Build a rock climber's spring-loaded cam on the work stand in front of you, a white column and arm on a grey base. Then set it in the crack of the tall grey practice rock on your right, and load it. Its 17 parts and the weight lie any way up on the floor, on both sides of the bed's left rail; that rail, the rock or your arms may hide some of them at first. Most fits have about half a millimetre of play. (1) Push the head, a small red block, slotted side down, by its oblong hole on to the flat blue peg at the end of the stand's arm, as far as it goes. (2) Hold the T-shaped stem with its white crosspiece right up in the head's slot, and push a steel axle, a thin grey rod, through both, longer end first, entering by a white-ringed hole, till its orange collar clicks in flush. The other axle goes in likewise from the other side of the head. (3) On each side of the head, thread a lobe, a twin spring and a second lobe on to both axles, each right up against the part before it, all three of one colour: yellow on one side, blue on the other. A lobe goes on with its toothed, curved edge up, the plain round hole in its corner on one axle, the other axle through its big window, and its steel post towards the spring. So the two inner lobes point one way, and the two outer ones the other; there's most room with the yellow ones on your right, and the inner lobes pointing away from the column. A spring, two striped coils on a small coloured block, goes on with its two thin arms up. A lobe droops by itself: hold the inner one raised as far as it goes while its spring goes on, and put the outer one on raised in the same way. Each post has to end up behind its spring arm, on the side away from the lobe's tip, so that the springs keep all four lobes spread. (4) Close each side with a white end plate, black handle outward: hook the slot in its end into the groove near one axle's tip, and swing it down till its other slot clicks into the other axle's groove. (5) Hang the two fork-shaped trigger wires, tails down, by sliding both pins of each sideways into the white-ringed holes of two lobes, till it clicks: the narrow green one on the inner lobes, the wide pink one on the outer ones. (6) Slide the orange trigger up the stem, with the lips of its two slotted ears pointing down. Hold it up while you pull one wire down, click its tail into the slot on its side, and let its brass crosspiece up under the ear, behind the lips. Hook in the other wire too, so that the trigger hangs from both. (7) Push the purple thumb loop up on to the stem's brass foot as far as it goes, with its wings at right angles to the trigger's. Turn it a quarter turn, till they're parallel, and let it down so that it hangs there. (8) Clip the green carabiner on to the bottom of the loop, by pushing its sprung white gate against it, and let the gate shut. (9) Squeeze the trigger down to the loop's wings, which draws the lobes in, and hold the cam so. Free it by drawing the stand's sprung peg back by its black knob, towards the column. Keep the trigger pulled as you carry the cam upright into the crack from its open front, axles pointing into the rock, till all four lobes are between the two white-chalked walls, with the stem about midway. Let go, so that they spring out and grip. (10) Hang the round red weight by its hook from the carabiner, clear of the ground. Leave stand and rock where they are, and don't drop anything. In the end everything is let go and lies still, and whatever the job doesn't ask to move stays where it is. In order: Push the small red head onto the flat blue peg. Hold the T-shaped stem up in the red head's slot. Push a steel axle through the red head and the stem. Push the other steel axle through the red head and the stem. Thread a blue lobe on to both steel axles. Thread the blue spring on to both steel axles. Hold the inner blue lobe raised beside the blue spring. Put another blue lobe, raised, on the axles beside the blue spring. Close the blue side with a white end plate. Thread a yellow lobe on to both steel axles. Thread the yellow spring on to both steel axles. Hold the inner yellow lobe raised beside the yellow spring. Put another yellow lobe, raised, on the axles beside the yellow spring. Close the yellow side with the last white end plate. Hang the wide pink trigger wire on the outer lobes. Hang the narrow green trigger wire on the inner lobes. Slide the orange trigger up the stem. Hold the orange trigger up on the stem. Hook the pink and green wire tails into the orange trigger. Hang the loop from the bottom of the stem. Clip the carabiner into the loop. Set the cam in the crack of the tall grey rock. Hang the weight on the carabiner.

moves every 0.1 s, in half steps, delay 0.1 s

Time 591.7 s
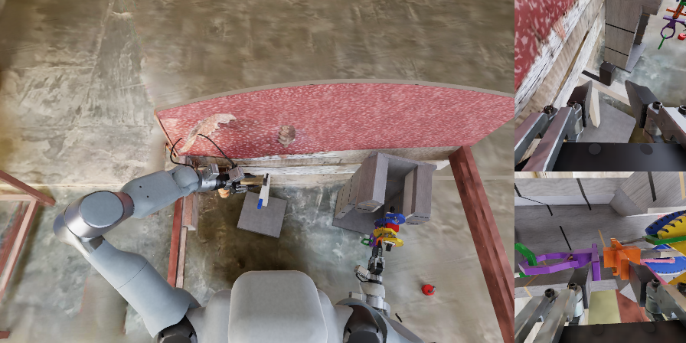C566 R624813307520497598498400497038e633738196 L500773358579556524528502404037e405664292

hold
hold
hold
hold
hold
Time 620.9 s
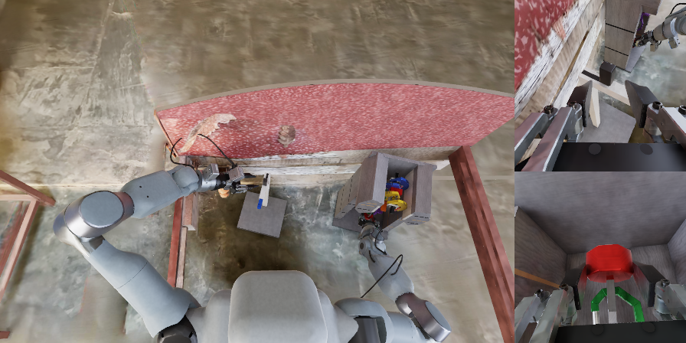C566 R638867351527571565407502537049e630762231 L500773358579556524528502404037e405664292

R496516498
R496516498
R496516495
R496518495
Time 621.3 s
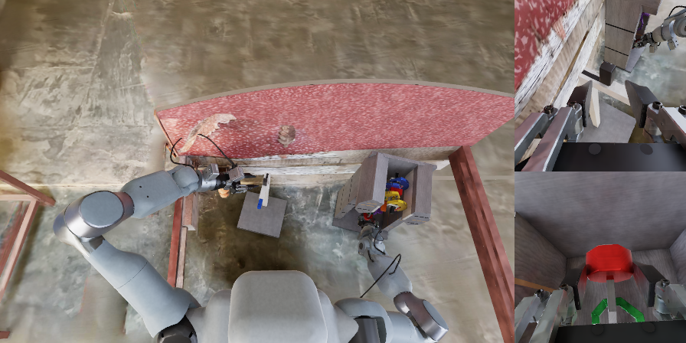C566 R638869352527571565407502537049e629763231 L500773358579556524528502404037e405664292

R496518498
R495516497
R495510497
R497510494
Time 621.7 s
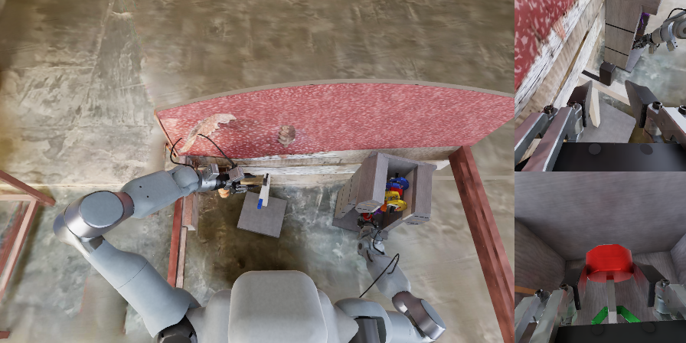C566 R638871352527571566407502537049e628764232 L500773358579556524528502404037e405664292

R494510494
R495510493
R495510493
R495510493
R495510493
R495510493
R495508493
R495508493
R497508494
R497506494
R500500500
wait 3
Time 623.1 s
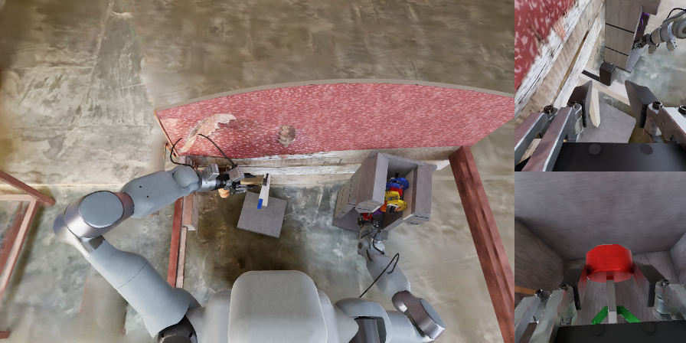C566 R638871353527571566407502536049e628765232 L500773358579556524528502404037e405664292

R499500497500500500530
R499498497500500500530
R501498498500500500527
R501500498500500500510
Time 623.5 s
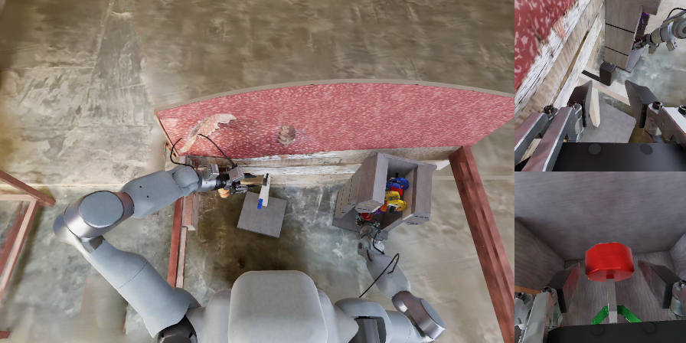C566 R638871352527571565407501536072e628764232 L500773358579556524528502404037e405664292

hold
hold
hold
hold
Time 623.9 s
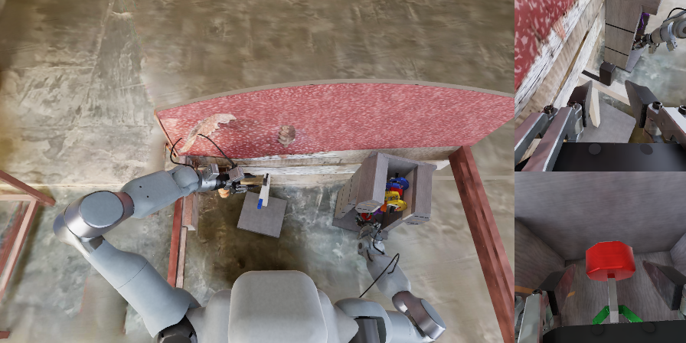C566 R638871352527571565407502536077e628764232 L500773358579556524528502404037e405664292

R495486488
R490472476
R487464470
R482464470
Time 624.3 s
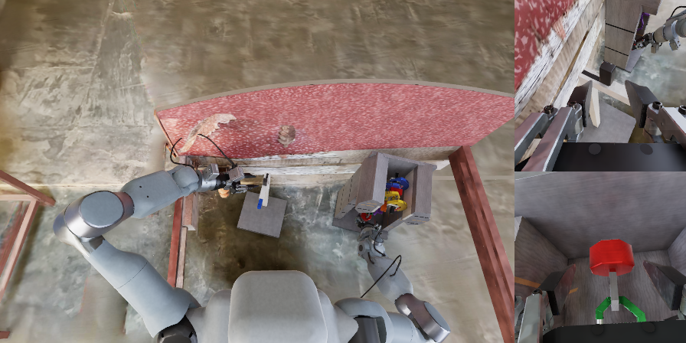C566 R637868349527571565407502537077e630761229 L500773358579556524528502404037e405664292

R480470457
R479472447
R479480434
R478484431
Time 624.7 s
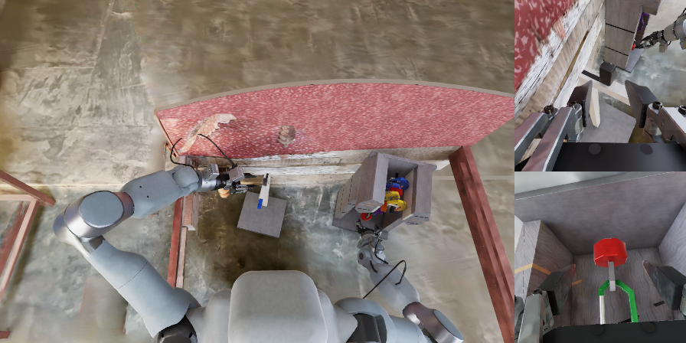C566 R634862340527571566407502537077e634754223 L500773358579556524528502404037e405664292

R483492443
R483492443
R484486437
R482490440
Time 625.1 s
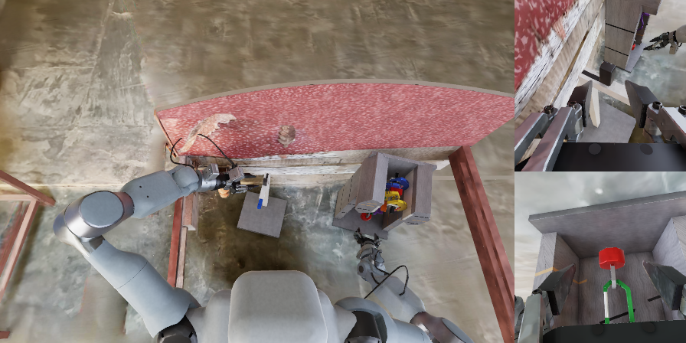C566 R631859328527570566407501537077e637747218 L500773358579556524528502404037e405664292

R481492439
R484490441
R484492441
R490496465
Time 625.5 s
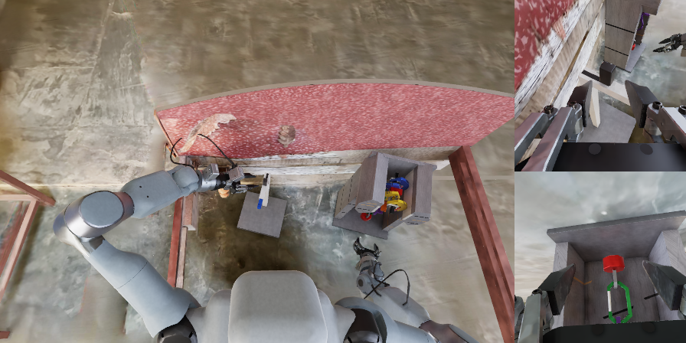C566 R628858316527571566407501537077e639740214 L500773358579556524528502404037e405664292

R493494476
R495492477
R492494473
R493496476
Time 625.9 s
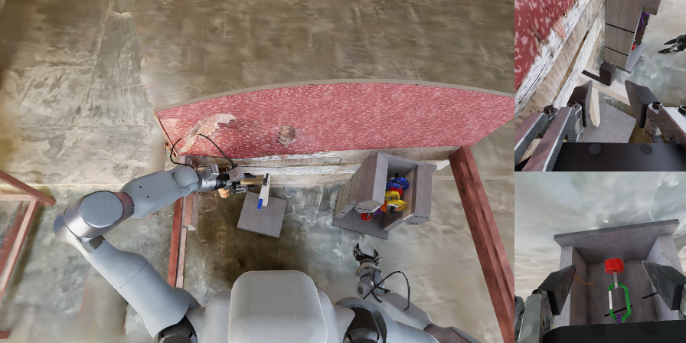C566 R627857311527571565407501537077e640737213 L500773358579556524528502404037e405664292

R495496484
R498496487
R498496487
R498496487
